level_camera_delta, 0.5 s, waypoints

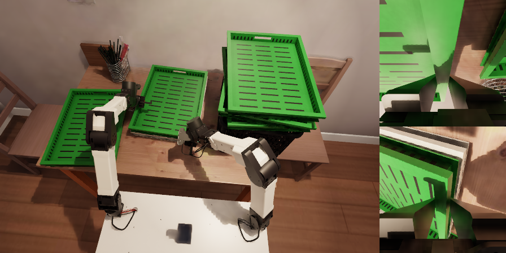R 1 917 537, -38 78 50, -14 49 -86, 20. L -257 923 753, 10 79 61, -99 0 16, 16. Camera 1004, 1 84 54, 100 -2 0

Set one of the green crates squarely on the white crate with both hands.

R500495503503500500480 L502494504503501499484
